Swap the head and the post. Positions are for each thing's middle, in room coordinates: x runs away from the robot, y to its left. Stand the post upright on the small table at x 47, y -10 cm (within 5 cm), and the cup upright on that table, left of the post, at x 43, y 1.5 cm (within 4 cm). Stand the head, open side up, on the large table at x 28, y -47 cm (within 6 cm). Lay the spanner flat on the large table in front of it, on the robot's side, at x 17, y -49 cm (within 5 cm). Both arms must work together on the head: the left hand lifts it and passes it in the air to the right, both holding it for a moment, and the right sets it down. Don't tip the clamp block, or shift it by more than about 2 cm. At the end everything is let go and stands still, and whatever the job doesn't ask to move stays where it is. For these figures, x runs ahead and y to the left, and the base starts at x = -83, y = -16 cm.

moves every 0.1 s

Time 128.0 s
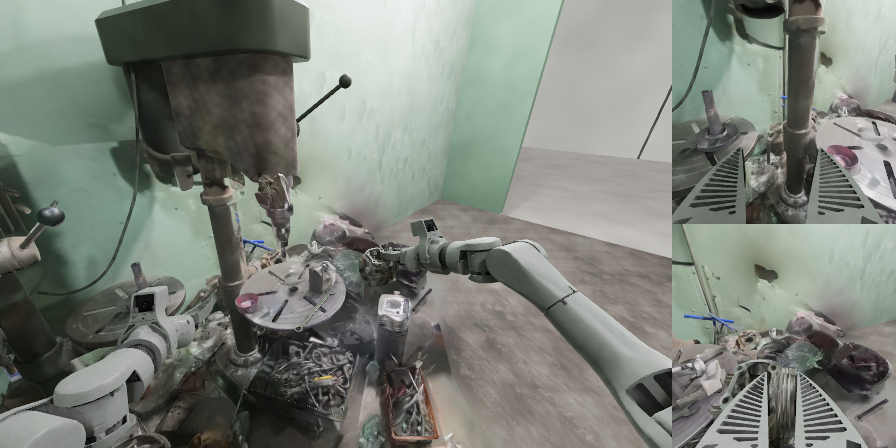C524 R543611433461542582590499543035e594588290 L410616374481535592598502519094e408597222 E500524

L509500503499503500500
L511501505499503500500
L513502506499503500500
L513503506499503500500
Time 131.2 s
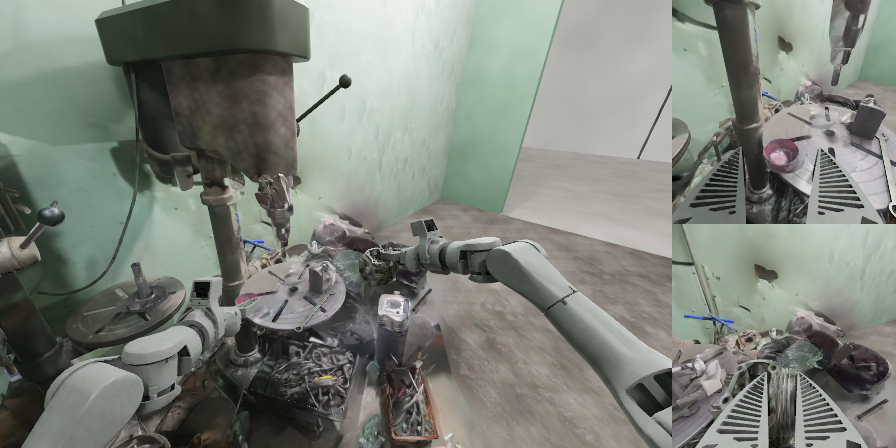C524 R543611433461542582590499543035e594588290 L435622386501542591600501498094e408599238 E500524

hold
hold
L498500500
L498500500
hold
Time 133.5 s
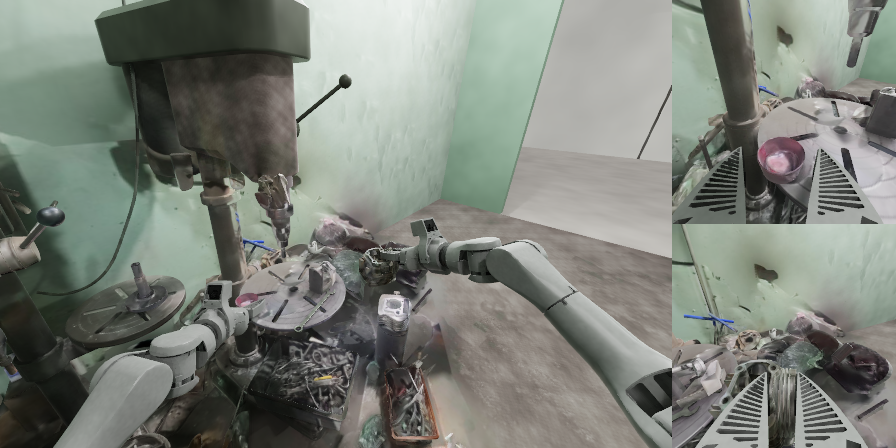C524 R543611433461542582590499543035e594588290 L435632397501543590600501498094e408599247 E500524

L502500505
L502500505
L502500505
L502500505
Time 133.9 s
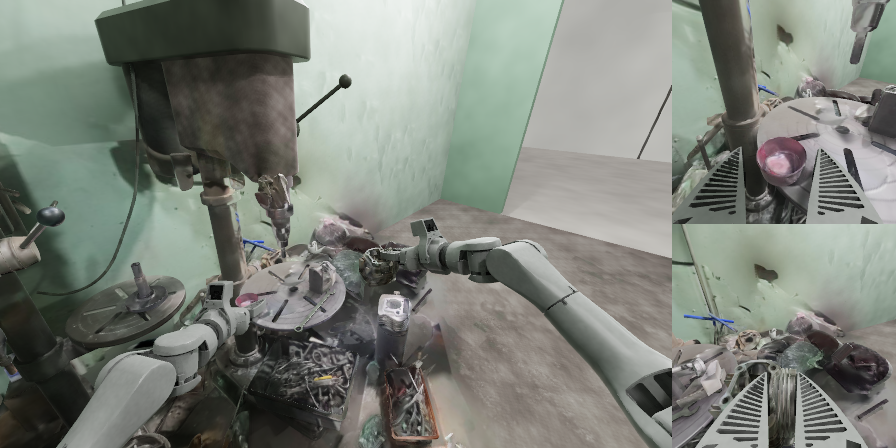C524 R543611433461542582590499543035e594588290 L435634399501543590600502498094e408599248 E500524

L502499505
L502499505
L502499505
L503499505
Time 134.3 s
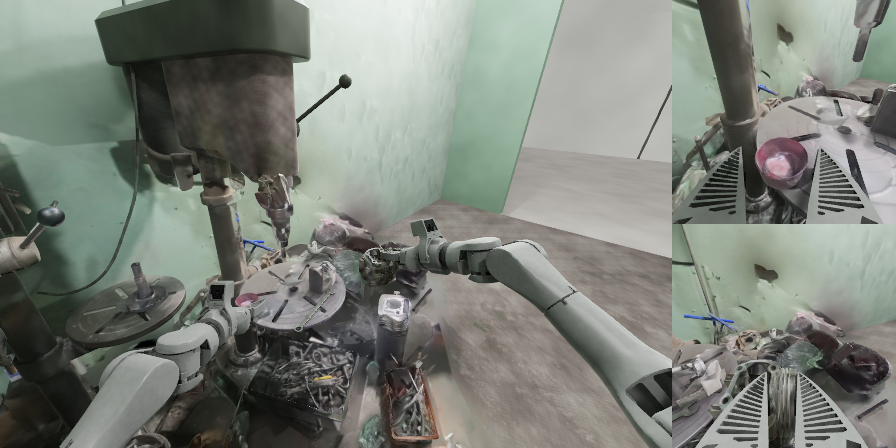C524 R543611433461542582590499543035e594588290 L435635400501543590600502498094e409599250 E500524

L503499505
L502499505
L502498503501500500495
L502497502501500500495
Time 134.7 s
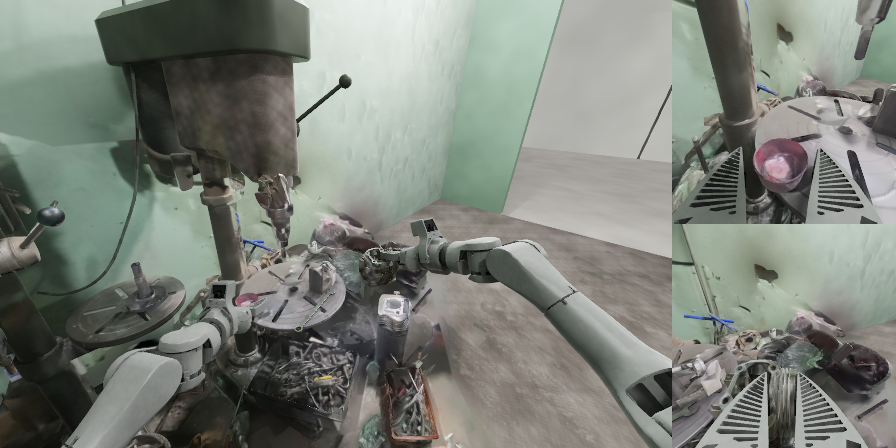C524 R543611433461542582590499543035e594588290 L435635401501543590600502498091e409599251 E500524

L502497501500500500494
L501497501501500500494
L501498501501500500494
L501498501501500500494
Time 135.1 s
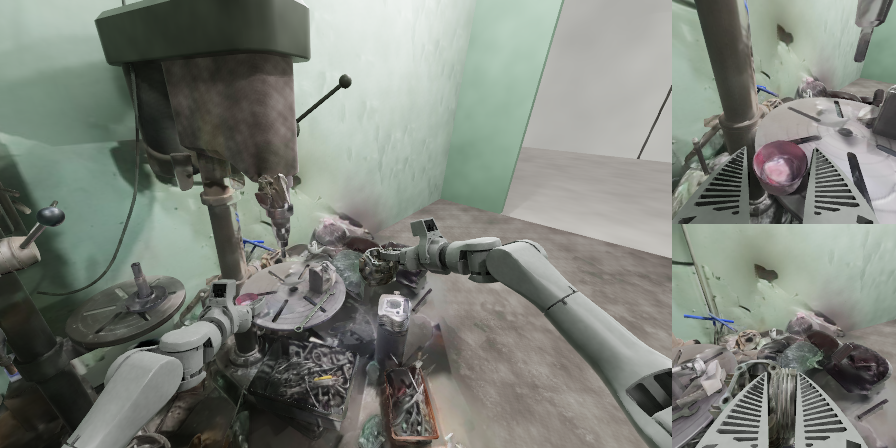C524 R543611433461542582590499543035e594588290 L435635402501542591600502498083e409599251 E500524

L501499500500501500494
L502499500500501500494
L501499500500500500494
L501498500500500500494
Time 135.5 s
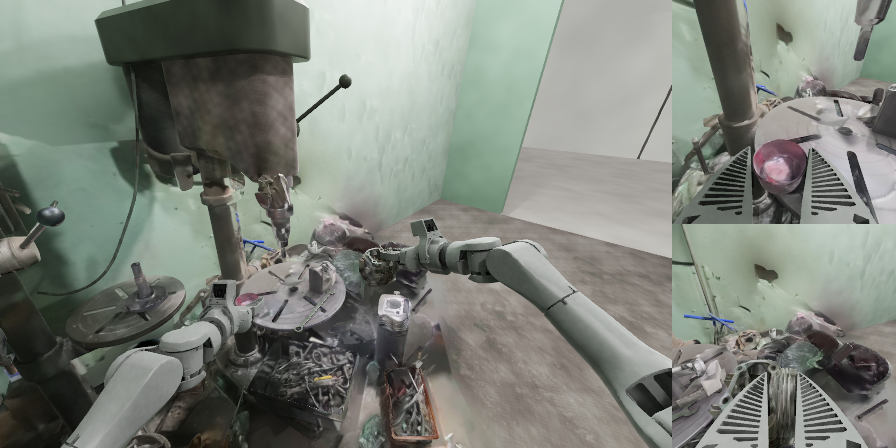C524 R543611433461542582590499543035e594588290 L435635401501543590600502498072e409599251 E500524

L501498500501500499494
L501498500501500499495
L501498500500500500495
L501499500500500500507
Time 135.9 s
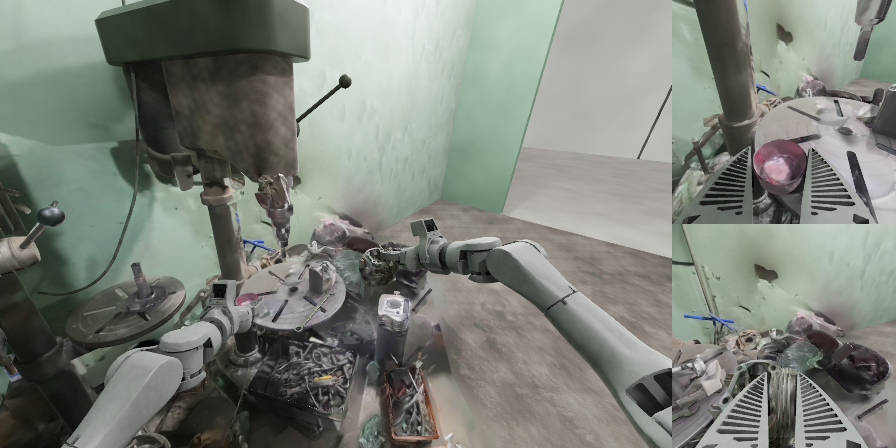C524 R543611433461542582590499543035e594588290 L435635401501543590600502498072e409599251 E500524

L501498500
L501498500
L501498500
L501498500
L501498500
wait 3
L499494499
L499488497
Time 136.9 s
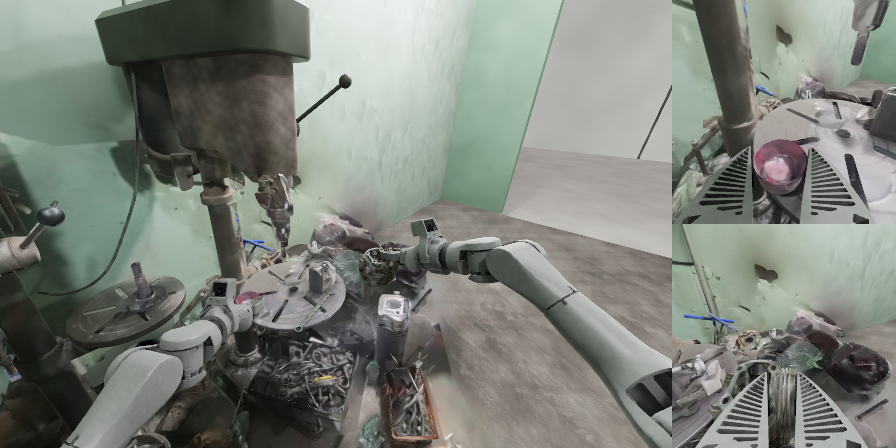C524 R543611433461542582590499543035e594588290 L435633401501542591600502498072e409599251 E500524

L498486496
L499492497
L495495494500498500500
L491495491500497500500
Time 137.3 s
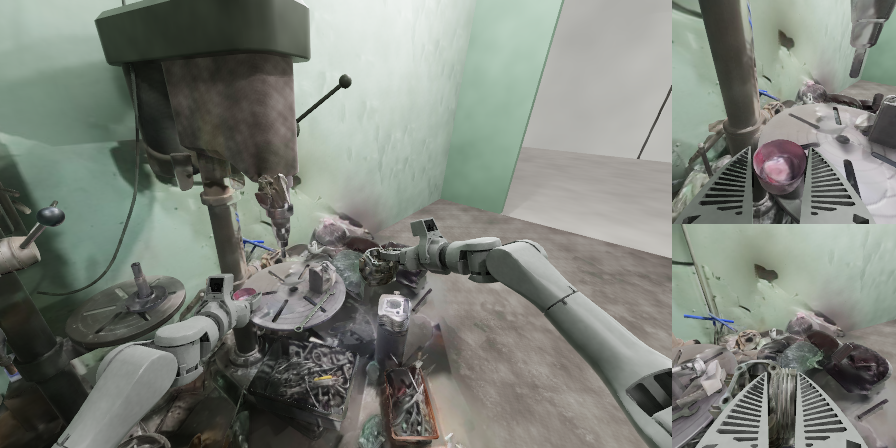C524 R543611433461542582590499543035e594588290 L434629400500542591600502500072e409599250 E500524

L491495489499497500500
L491496488499497500500
L492495489
R496499498 L492497489500498500500
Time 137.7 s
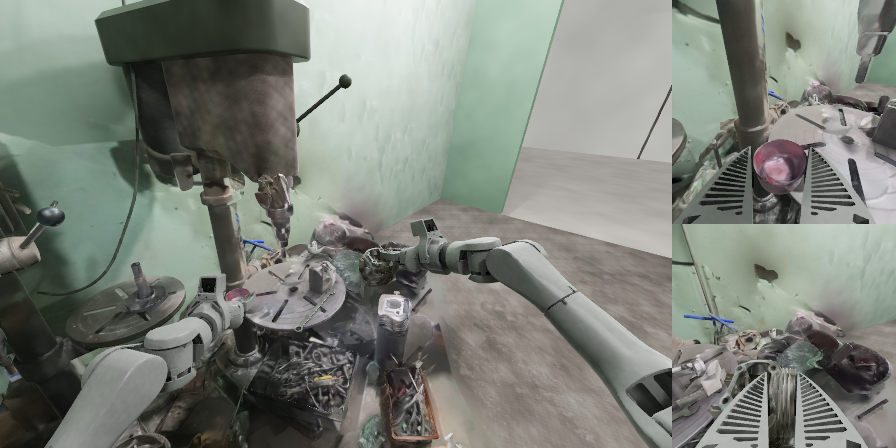C524 R542611433461542582590499543035e594588290 L431626396497542591600501503072e409600246 E500524

R491499496 L490498488500497500500
R488501494499498500490 L490499488499496500500
R488502493 L490500488499497500500
R488501493499498500490 L491499488500497500500
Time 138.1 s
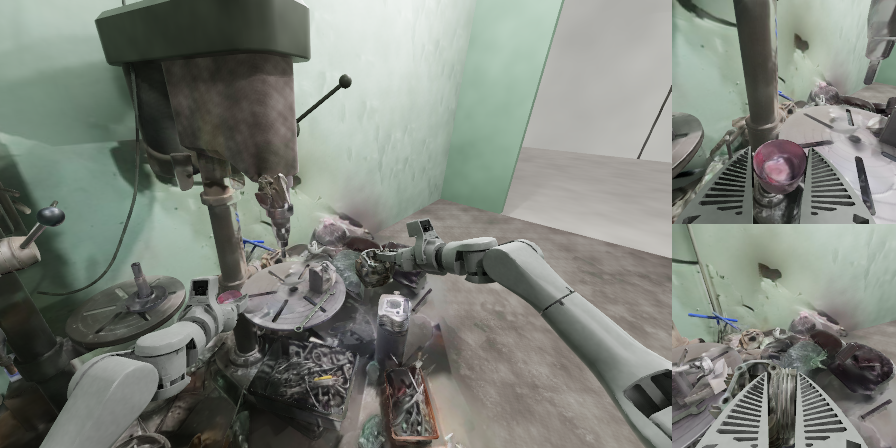C524 R539611432460543581590499544035e593589290 L427625391492542590600502508072e410601242 E500524

R487499494 L490499488500497500500
R487501494499498500490 L490498488500497500500
R489503494 L492499491
R489502494499498500490 L493500491499498500500
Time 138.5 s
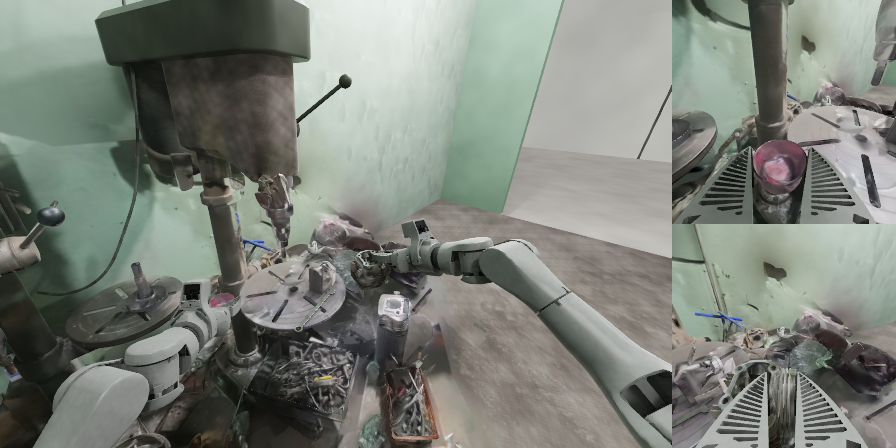C524 R535611430459543580589499546035e593589290 L424624387489542590599502511072e410601238 E500524

R488499494500497501490 L490499489499497500500
R487500494 L490498488500496500500
R487500494499498500490 L490499488500497500500
R487501493499498500490 L489499488499497500500
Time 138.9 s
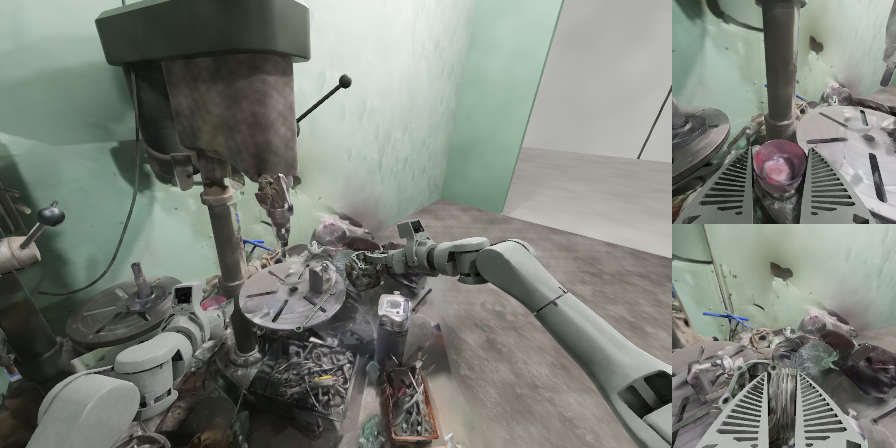C524 R531611428456543579587500549035e592589290 L420623383485542590599502516072e411601235 E500524

R487500493499498500490 L489498488499497500500e506503490
R488499495500498500490 L491498488500497500500
R489500495 L493499490
R489499495500498500490 L491499491500497500500
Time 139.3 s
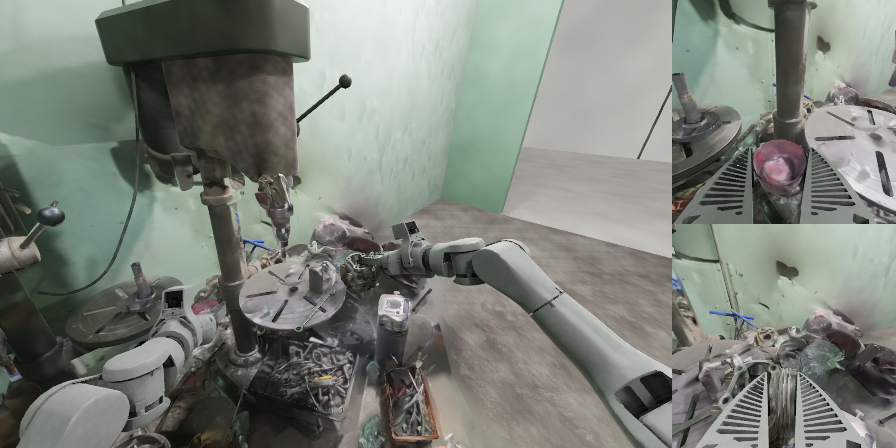C524 R527611426454544578586500550035e591590290 L417622379481542589598502520072e413602231 E500524

R488500494499498500490 L488497491500496500500
R487500493499497500490 L488498490500496500500
R486498494 L488499490499497500500
R487498494500498501490 L488499490499497500500
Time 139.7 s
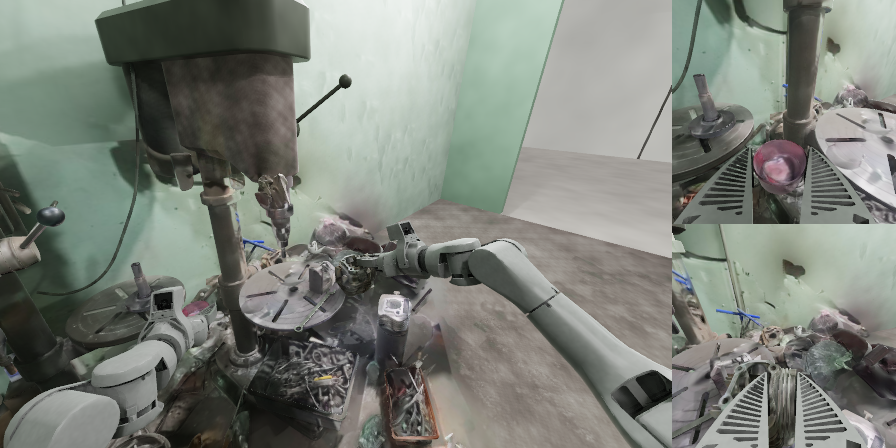C524 R523611424452544576585501553035e591590291 L413621375477542588597502525072e414602228 E500524

R487499494499498500490 L489499489500497500500
R487501493499497500490 L489500489500497499500
R490499495 L491499493
R490497496 L491499495500497500500
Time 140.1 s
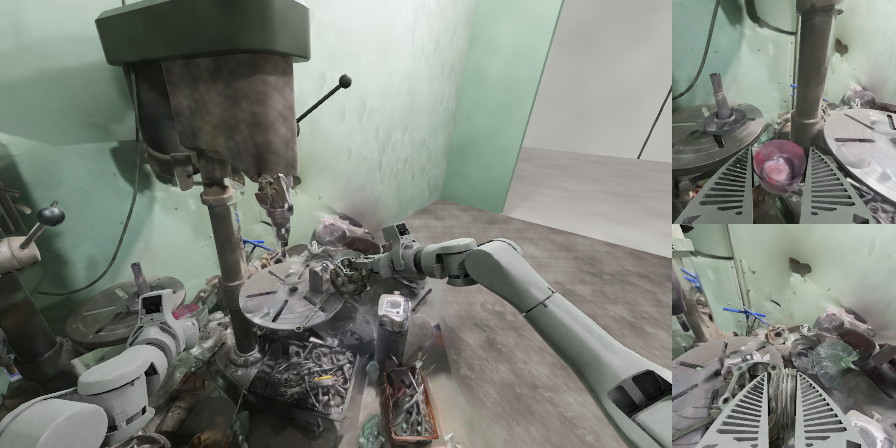C524 R519612422450545574584501555035e590590291 L409621372474542587596501528072e415602226 E500524

R488497496500498500490 L488500495500497500500
R486500493 L485500494500496500500
R487499493499497500490 L485500494500496500500
R486499494 L485500495500496500500
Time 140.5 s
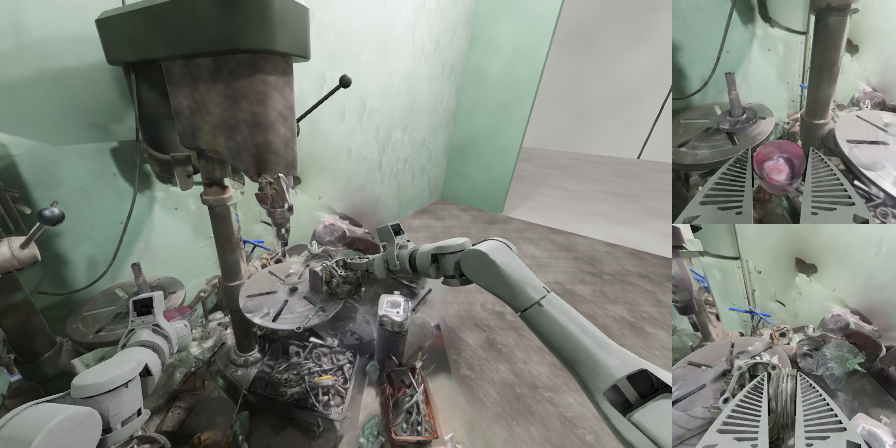C524 R515612420449545573582501557035e589590291 L404621370470542585594501533072e416602224 E500524

R486499494499498501490e492502501 L484500495500497500500
R487499494499498501490 L484500495500497500500
R492500495 L491501497
R490501494499498500490 L491501498500498500500
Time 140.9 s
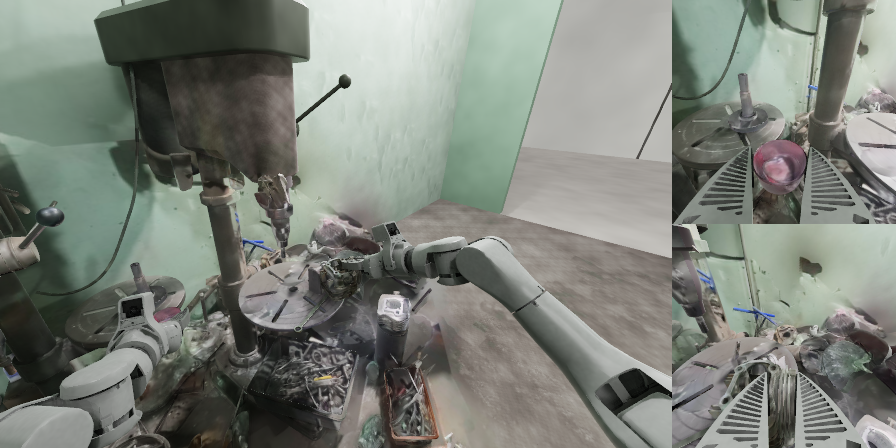C524 R512611419447545572581502558035e587591292 L400620369467542584593502536072e416602223 E500524

R487501493 L487501498500497500500
R485500493499497500490 L484501497500496500500
R485499493500497500490 L483500498500496500500
R485499493500497501490 L483500499500496500500
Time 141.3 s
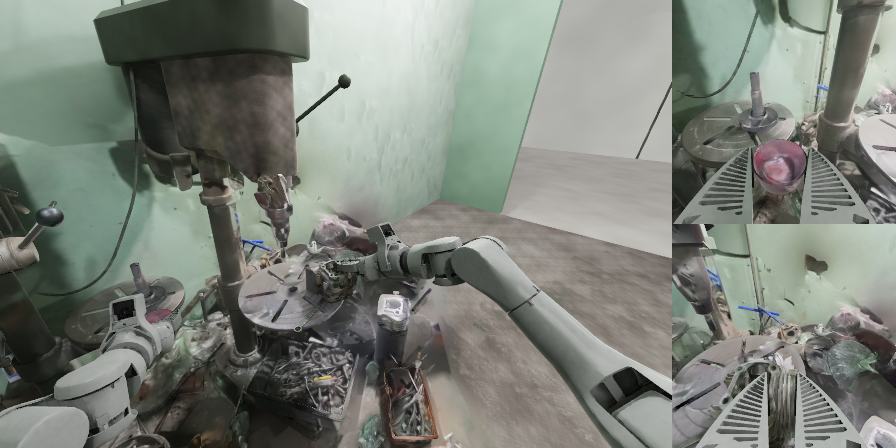C524 R508612417446546570580502560035e586591292 L394621367463542582591502541072e417603223 E500524

R485499493499497501490 L484500499500496500500
R485499493499497501490 L484500498500496500500
R487498494 L486500499500497500500
R487499495500498500490 L486501499500497500500
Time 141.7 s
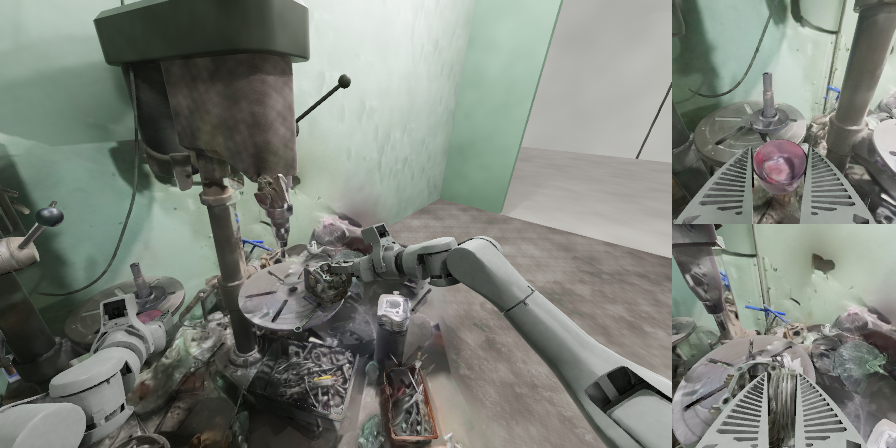C524 R504612415444546568578503562035e585591293 L389621367459542581589502545072e417603224 E500524

R488499497500498500490 L485501498500497500500
R490498499 L483500498501496500500
R491498500500498500490 L483499499501496500500e505503503
R490499499 L483499498500496500500
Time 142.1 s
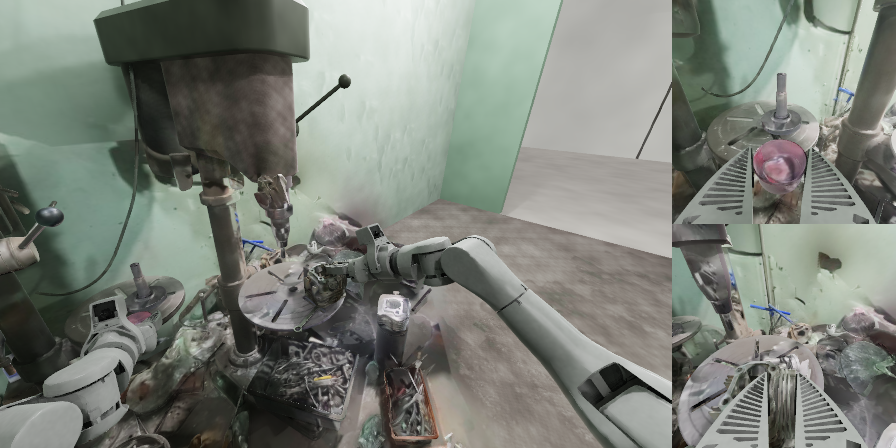C524 R500612414442547567577504564035e583591294 L383622366455542579587502549072e418604225 E500524

R490498500500498500490 L485500499500497500500
R489498500 L485501499500497500500
R491498500 L486500499500497500500
R491498500500498500490 L486499500500497500500
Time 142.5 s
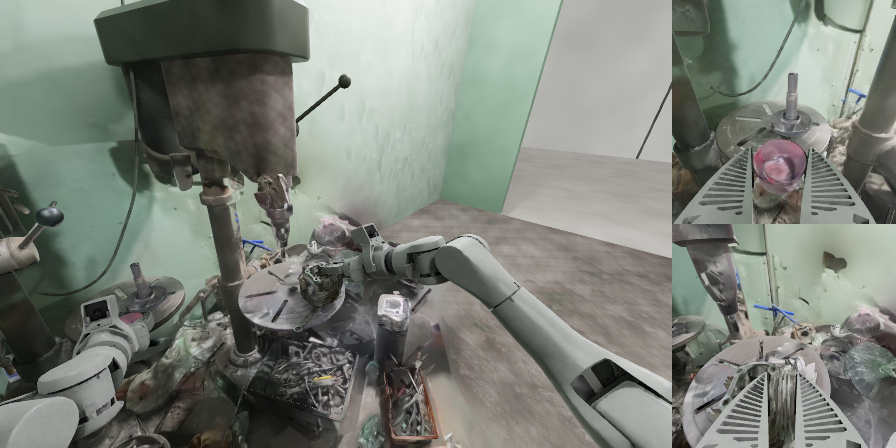C524 R497612414441547566576504565035e582590295 L379622365452542577585502552072e419604226 E500524

R491499502 L484500500500496500500
R490499503 L483501500500496500500
R490499503500498500490 L483501500500497500500
R490499503 L483500500500497500500
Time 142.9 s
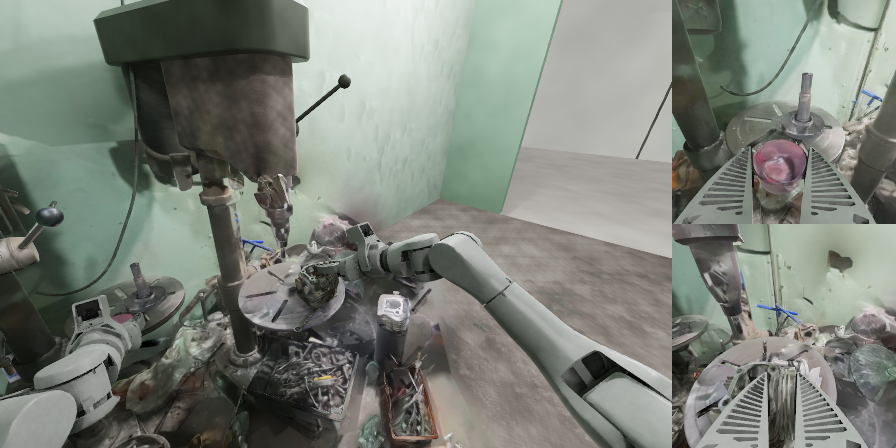C524 R494612415440547564574504567034e580589297 L373623365449543574583502556072e419604228 E500524

R491499504e491500503 L483499501501497500500
R491499503501499500490 L485499501501497501500
R490500502 L485499503
R489500503500498501490 L485500506500498500500
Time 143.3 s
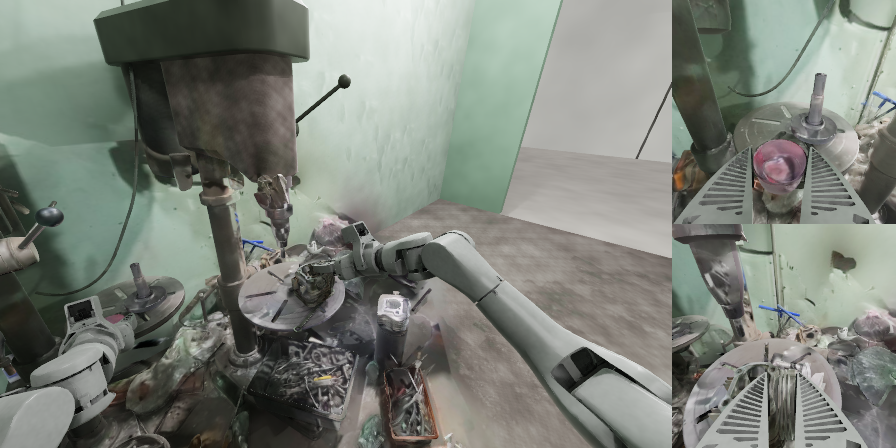C524 R491612417439547564574504568034e578589298 L368624365446542573581502559072e418604229 E500524

R488500504 L484499507
R500500500500500500490 L500500500 B500500500
R500500500 L500500500 B500500500
L498501501
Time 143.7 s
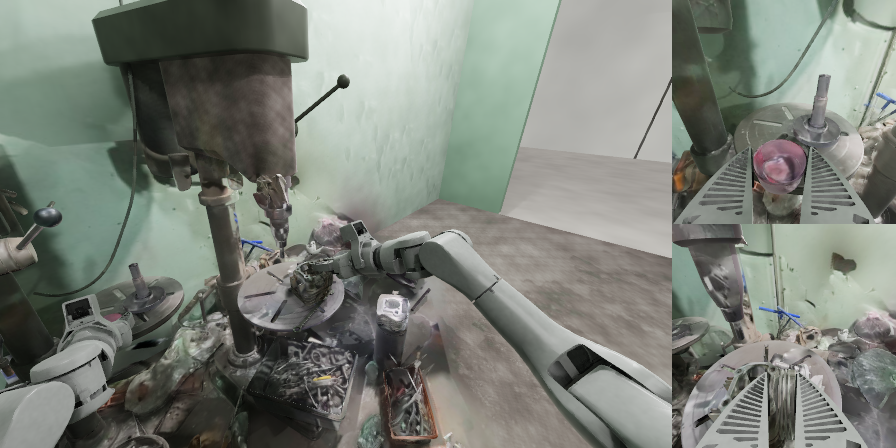C524 R490612417439546564573503568034e577589298 L366624366445543572580502560072e418604230 E500524

R499503498 L496499501
R500503498 L499498502
R500503498 L499498501
R503503495 L494499504
R506502492 L489500506500499500500
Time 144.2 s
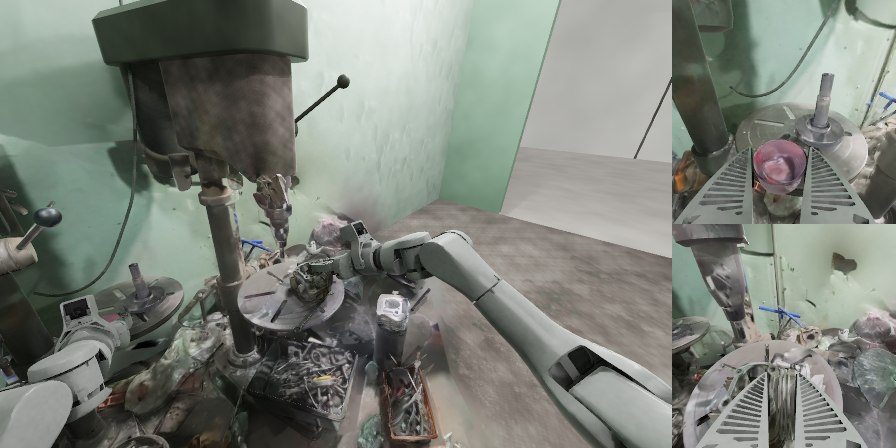C524 R490612416439546564573503568034e578589298 L364625366445543572580502560072e417604231 E500524

R508501491 L486499508
R508502490 L485498508501498500500
R507502491 L486498507
R509502492 L486498507501498501500
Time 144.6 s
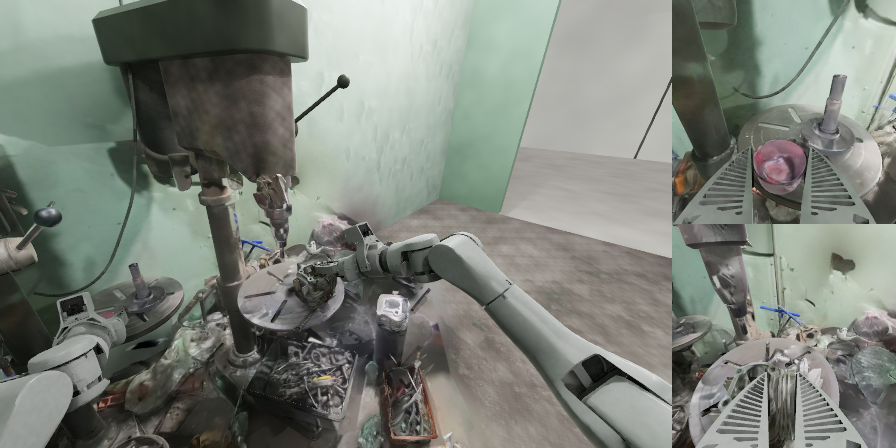C524 R493611414439546564573503568034e580590295 L359625369443543570578502562072e416604234 E500524

R512502492499502500490 L485498507
R513502491 L486499508
R512503490499502500490 L486499509500499500500
R511503492 L486498507
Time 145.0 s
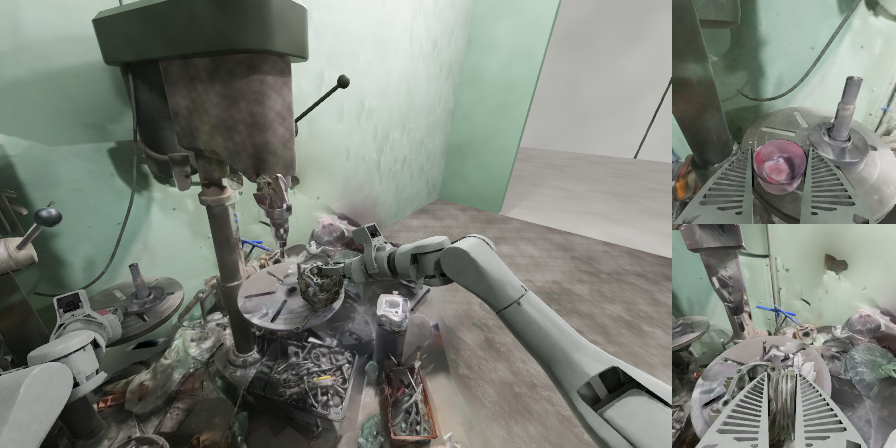C524 R498610411440546566575504566034e583592293 L354626371442543569577502563072e414603237 E500524

R512503493499502500490 L489498506
R513503494499503500490 L489500505501499500500
R514503495 L489499506
R514503493499502500490 L489499506501499501500
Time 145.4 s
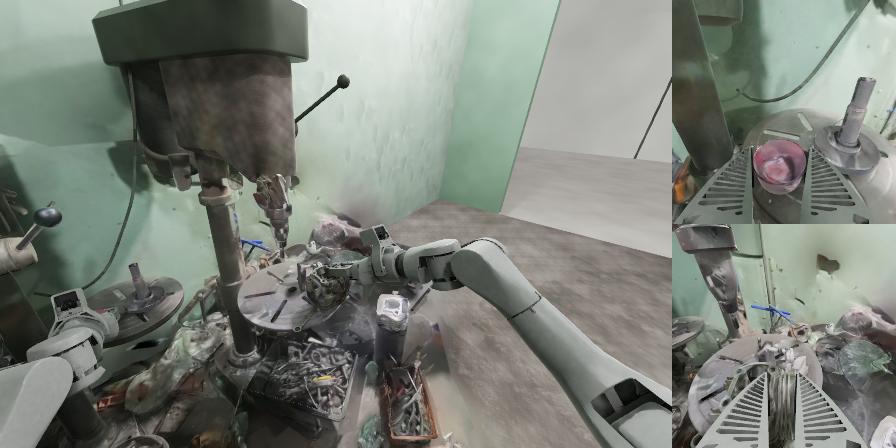C524 R503610410442546568577504563034e585593290 L351627373441543569576501565072e413603240 E500524

R515502494500503500490 L489499506
R510503495 L493500506500499500500
R510504497499502499490 L496500505
R513502500 L497502505
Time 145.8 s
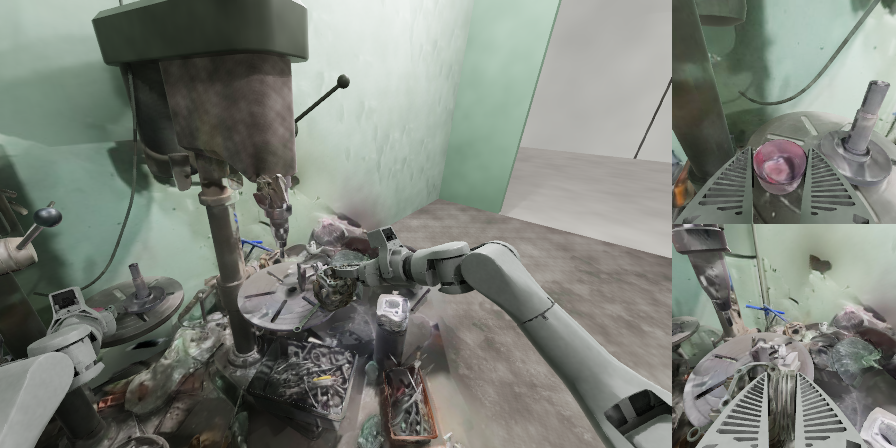C524 R508610409445546570580503561034e587594288 L348627374440542568575501566072e412602242 E500524

R515502501499502500490 L497504504
R515502500499502500490 L497502505
R514503500499503500490 L497502505
R511503500 L498501505
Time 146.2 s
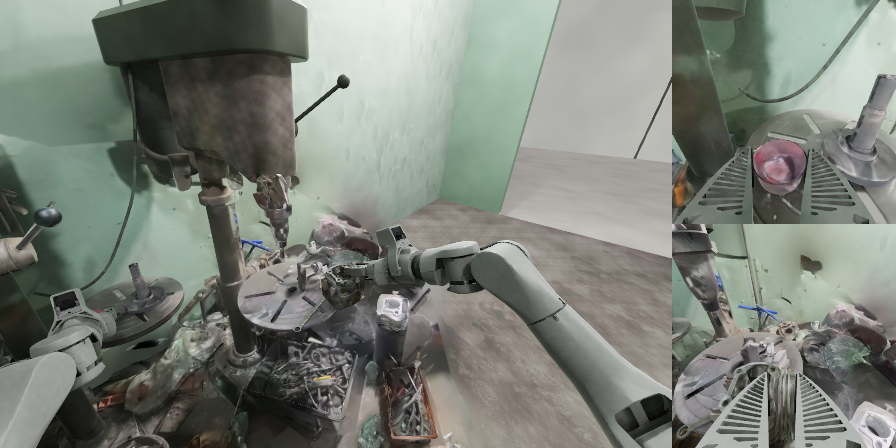C524 R513610410447547571581504558034e589594287 L347629375440543568575502566072e412602242 E500524

R510503501e509498497 L499501504
R512503503500501500490e510497498 L499501504
R514500506 L499501503
R512499506500502500490 L499501503
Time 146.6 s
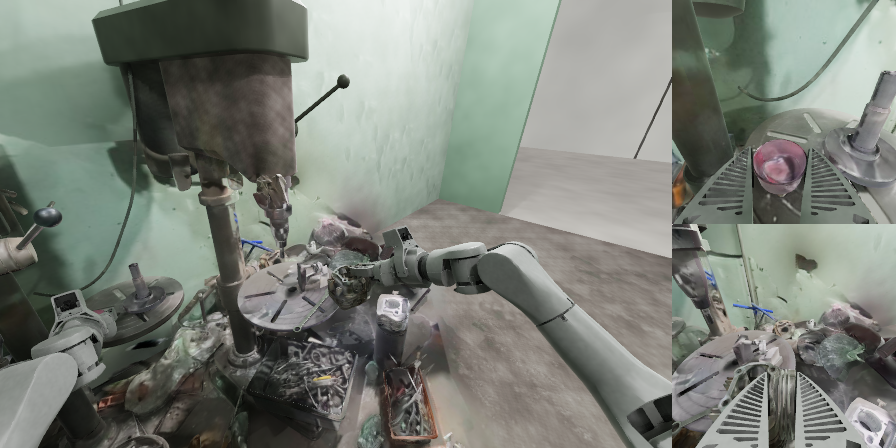C524 R518611411449547572582504556034e592593286 L346630376440543568575502566072e412602243 E500524

R512499505 L500501503
R511499505500502500490 L500501503
R509499504 L500500503
R508499503 L500499503
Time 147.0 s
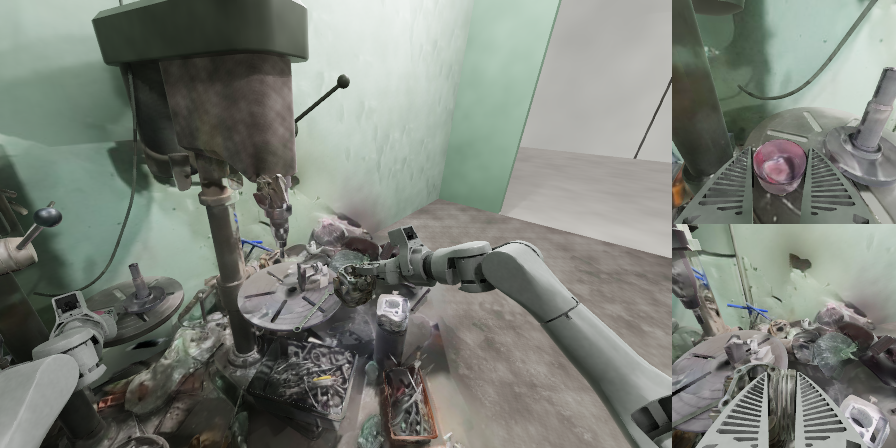C524 R522611413450547573584504555034e593592286 L346631376440543568575502566072e412602243 E500524

R508499503500501501490 L501498503
R508498504 L501498503
R506499503 L500498502
R506500502500501500490 L500498502
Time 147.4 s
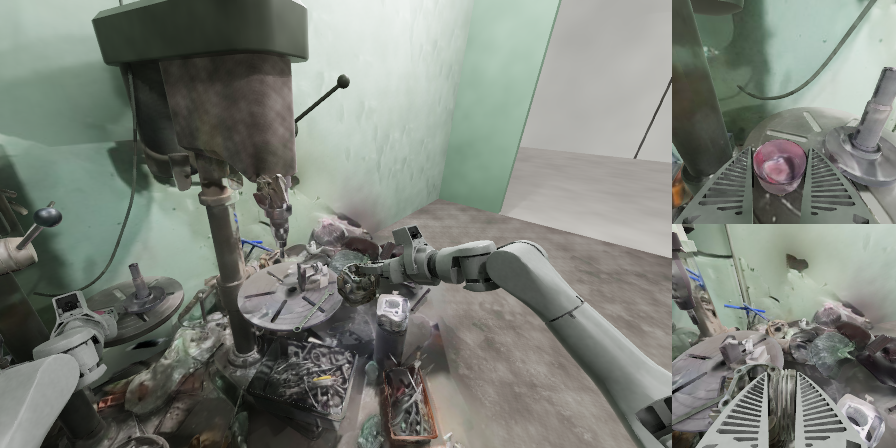C524 R525611414451547573584504554034e594592286 L346631376440543568575502566072e412602243 E500524

R506499503 L500498502
R505499503 L500498502
R505500502 L500498502
R505499503500501500490 L500499502
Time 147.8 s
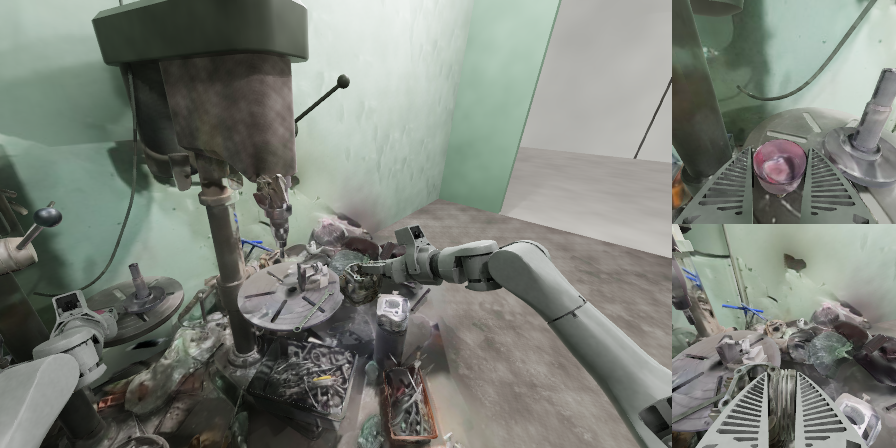C524 R526611415451547573584504553034e594592286 L346631376440543568575502566072e412602243 E500524

R506498503
R506498503
R506499503
R505498503501501500490
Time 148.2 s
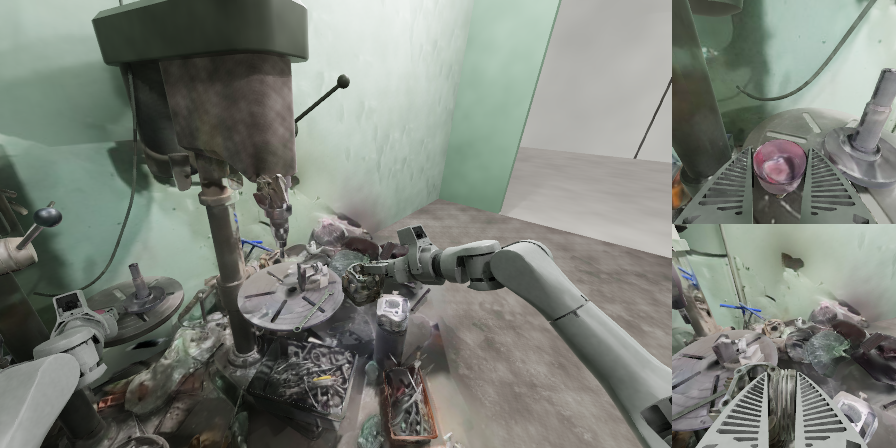C524 R528611415452548574585504553034e595591286 L346631377440542568576502566072e412602243 E500524

R506497504
R506498504
R504500502
R503500501
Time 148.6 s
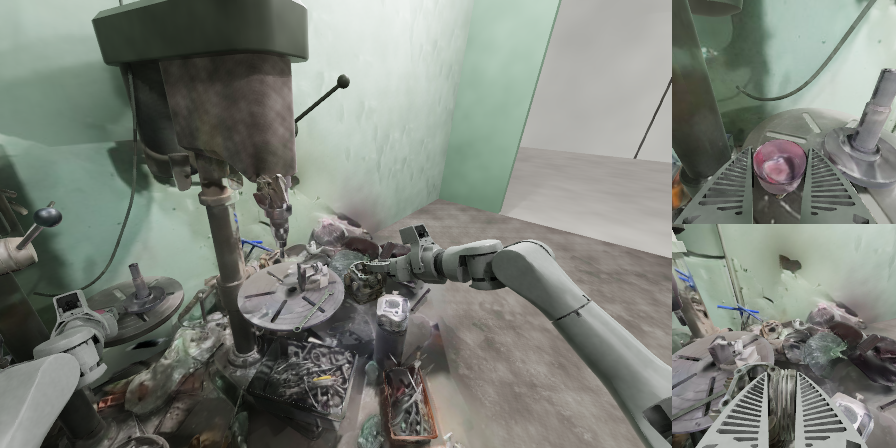C524 R530611416453547574585503552034e595591286 L346631377440542568576502565072e412602243 E500524

hold
hold
hold
hold
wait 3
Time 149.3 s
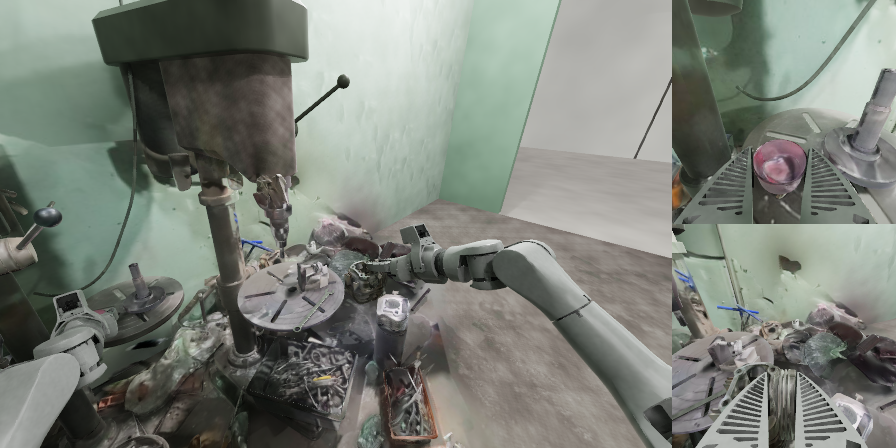C524 R530611416453547575585503552034e595591286 L346631377440542568576502565072e412602243 E500524

L500499500500500500517
L500499500500500500517
L500500500500500500511
hold
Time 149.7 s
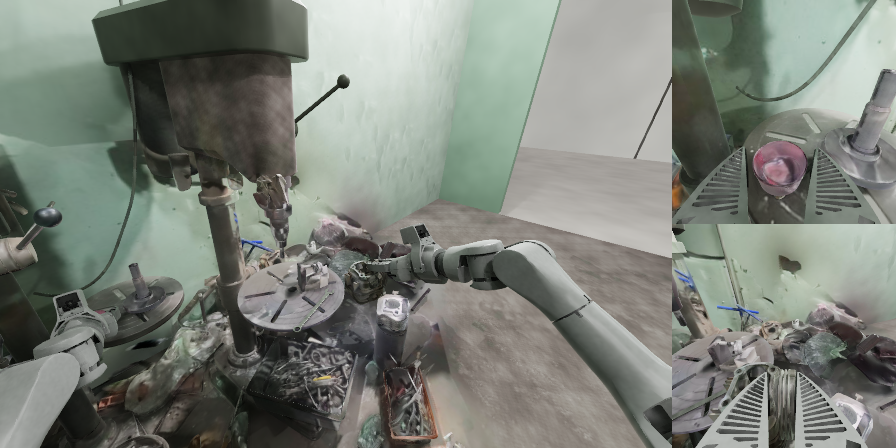C524 R530611416453547575585503552034e595591286 L346631377440542568576502565087e412602243 E500524

hold
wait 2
L504497496
L507494492
L508495488
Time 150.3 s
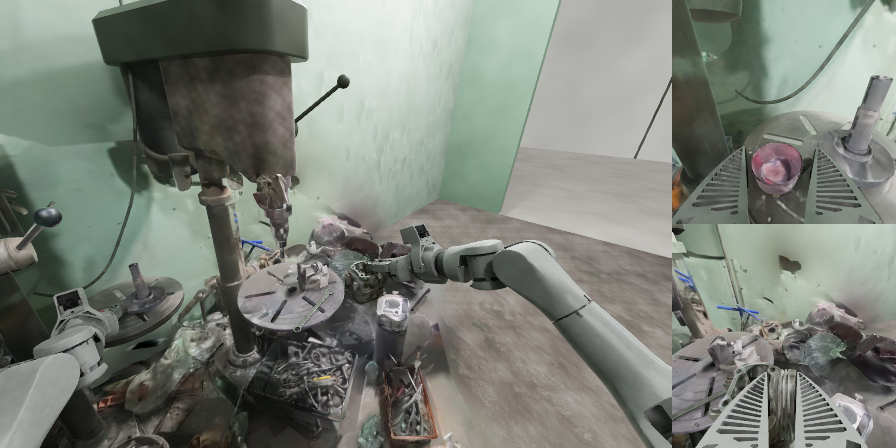C524 R530611416453547575585503552034e595591286 L348628376440542569576502565087e412602242 E500524

L507496486
L507497487
L508498489
L510497490500501500500
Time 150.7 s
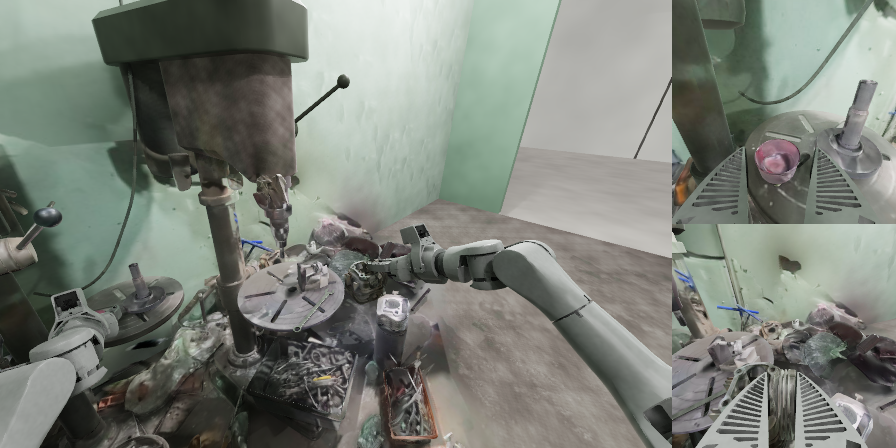C524 R530611416453547575585503552034e595591286 L351626373440541569576502565087e414603239 E500524

L511497490500502500500
L511497489500502500500
L512497490500502499500
L507500493
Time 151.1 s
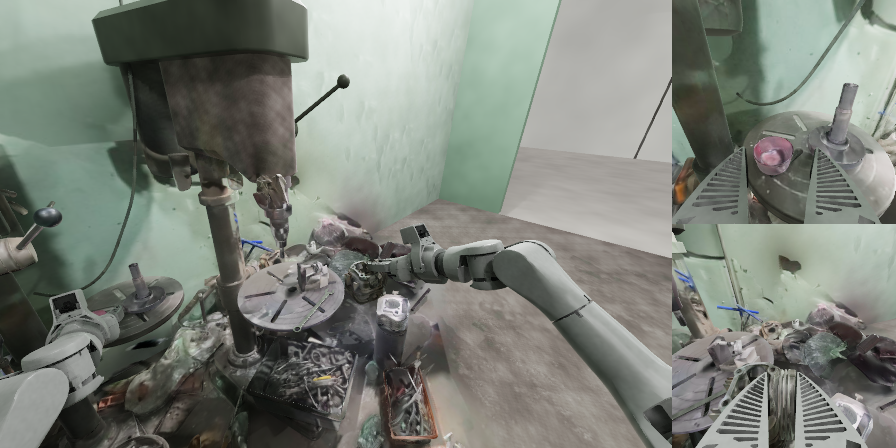C524 R530611416453547575585503552034e595591286 L356624370442541571578501563087e414603234 E500524

L508500494499503500500
L512499495500504500500
L513498495500505500500
L513498495500505500500
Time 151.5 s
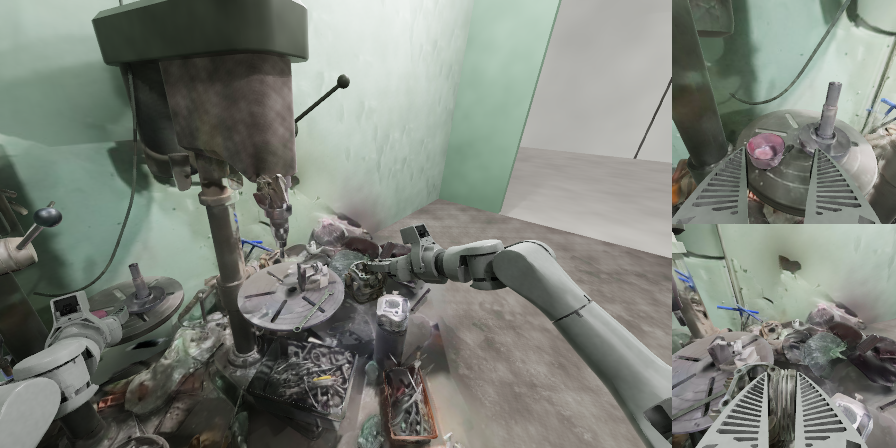C524 R530611416453547575585503552034e595591286 L360623369447540574581501558087e414603231 E500524

L513497495500505501500
L514497495500505500500
L511497495500504500500
L511498496500504500500
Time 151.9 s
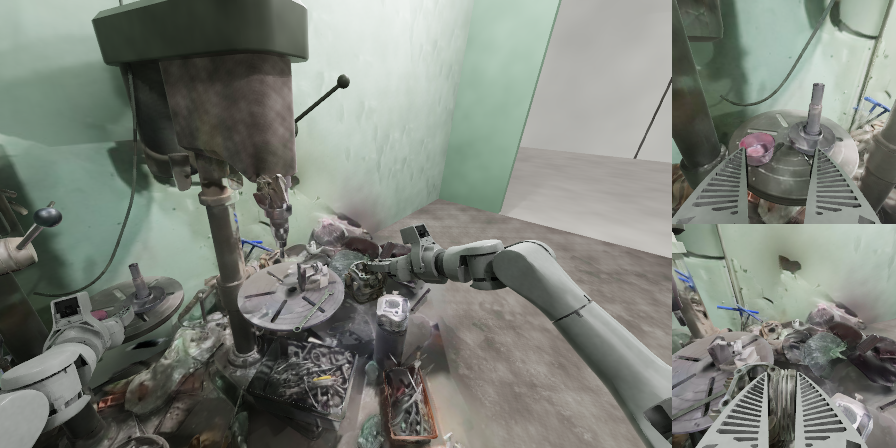C524 R530611416453547575585503552034e595591286 L365621368451540578585501552087e413601226 E500524

L513499496500505500500
L513497496501505501500
L513496497501505501500
L514497497501505500500
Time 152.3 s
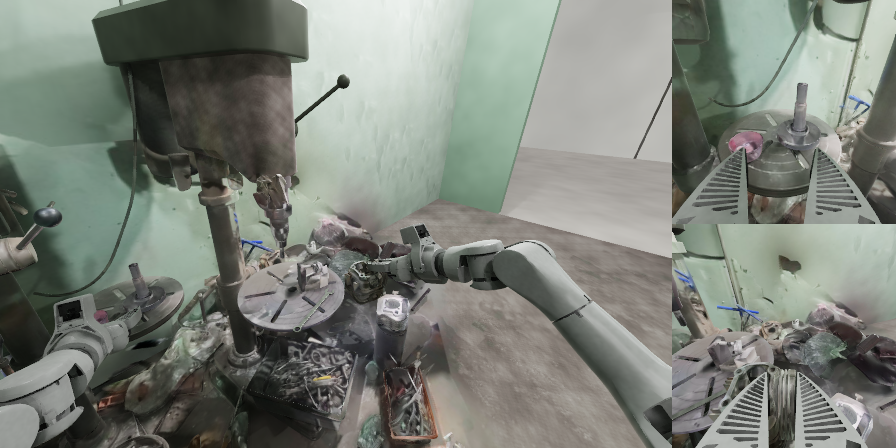C524 R530611416453547575585503552034e595591286 L369620367456538581588501547087e413600222 E500524

L514497497501505500500
L513496496500505501500
L508497497500504501500
L509498497500504500500
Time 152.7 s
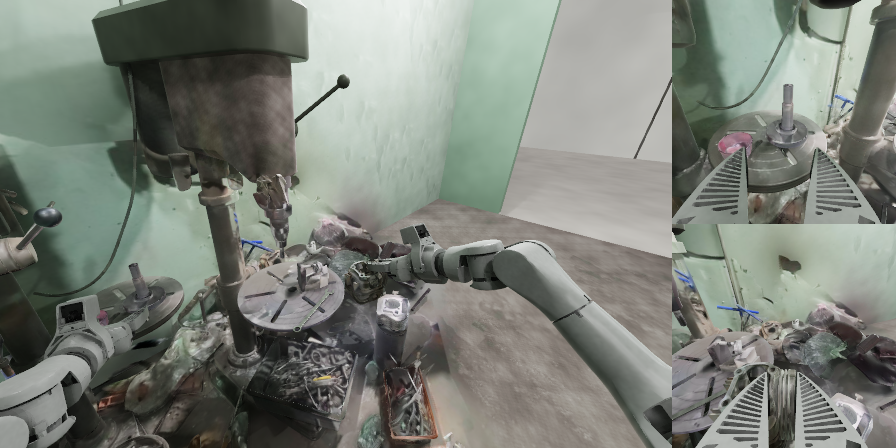C524 R530611416453547575585503552034e595591286 L375619367462538585592501540087e411598218 E500524

L512497497501505500500
L514496497501505500500
L513496497501505500500
L513496498501505501500
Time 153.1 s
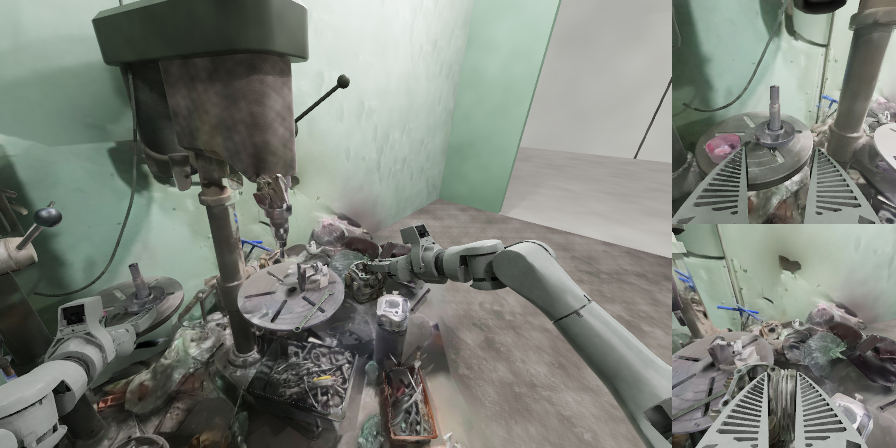C524 R530611416453547575585503552034e595591286 L380618366469536588594501533087e410596215 E500524

L513496497501505501500
L514496497500505501500
L509498497500504500500
L509498499500504500500
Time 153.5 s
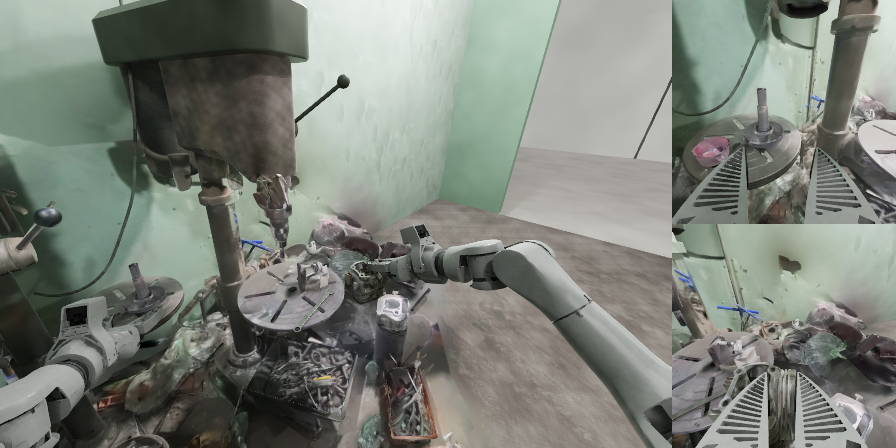C524 R530611416453547575585503552034e595591286 L384617366474535590596501527087e409594212 E500524

L511498500501505500500
L514497501501505500500
L513498500500505500500e500498496
L514498501501505500500
